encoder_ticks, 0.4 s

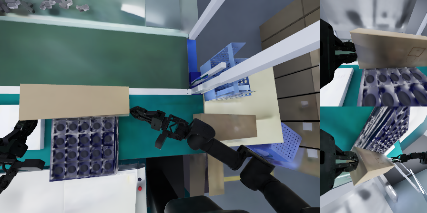R joints -16 -18 60 -90 36 -4 11, 356 196 177, 38 88 -30, 64 -1 77, 0. L joints 52 64 25 -71 -31 -37 15, 341 592 195, 85 -17 -49, -50 2 -87, 0. Camera 303 194 875, 10 -20 -98, -3 -98 19
1870,1838,2730,1023,2462,1999,2173,0,2635,2772,2332,1237,1692,1632,2214,0

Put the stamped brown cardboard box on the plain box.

1868,1856,2741,961,2446,2065,2230,0,2699,2742,2409,1124,1717,1666,2126,0
